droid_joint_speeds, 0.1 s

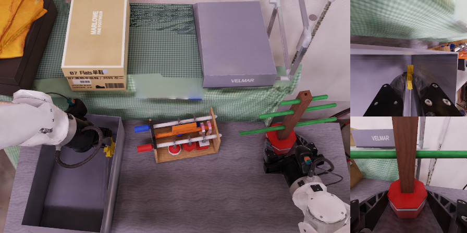R joints -98 -18 49 -112 59 -14 -26, 422 -270 -67, 91 16 -38, 18 -98 0, 72. L joints -32 -44 72 -102 -146 25 -5, 395 177 -47, 14 -48 -86, -7 -88 48, 12. Camera 24 3 876, 44 0 -90, 1 -100 0

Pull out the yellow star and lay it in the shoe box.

[0.00, 0.00, 0.00, 0.00, 0.00, 0.00, 0.00, 0.65, -0.16, -0.45, 0.44, 0.00, -0.24, -0.21, -0.40, 1.00]
